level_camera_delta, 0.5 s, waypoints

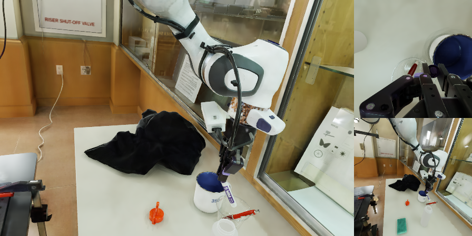R 170 382 517, -12 99 -1, -1 1 100, 18. Camera 545, 5 41 91, 99 -12 0

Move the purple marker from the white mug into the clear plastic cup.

R497546492501499498482
